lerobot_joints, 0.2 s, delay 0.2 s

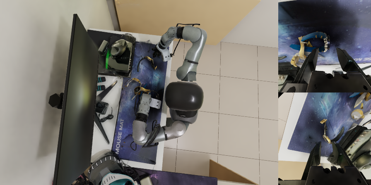R joints -50 -124 76 -9 -8 -43 19, 165 -297 104, 22 21 -95, 80 53 30, 27. L joints -103 41 -93 -26 3 2 -75, 185 17 76, -1 1 -100, 6 100 1, 47. Camera 198 135 1058, 3 -18 -98, -99 -17 0
{"right_j1.pos": -49.5, "right_j2.pos": -123.6, "right_j3.pos": 76.1, "right_j4.pos": -8.7, "right_j5.pos": -8.3, "right_j6.pos": -43.1, "right_j7.pos": 19.0, "right_grip.pos": 33, "left_j1.pos": -103.4, "left_j2.pos": 41.2, "left_j3.pos": -93.3, "left_j4.pos": -26.5, "left_j5.pos": 3.1, "left_j6.pos": 2.5, "left_j7.pos": -74.9, "left_grip.pos": 57}

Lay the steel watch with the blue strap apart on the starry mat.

{"right_j1.pos": -49.7, "right_j2.pos": -123.4, "right_j3.pos": 75.8, "right_j4.pos": -8.4, "right_j5.pos": -8.2, "right_j6.pos": -43.4, "right_j7.pos": 19.0, "right_grip.pos": 35, "left_j1.pos": -102.8, "left_j2.pos": 41.3, "left_j3.pos": -93.7, "left_j4.pos": -25.9, "left_j5.pos": 3.6, "left_j6.pos": 1.9, "left_j7.pos": -74.1, "left_grip.pos": 56}
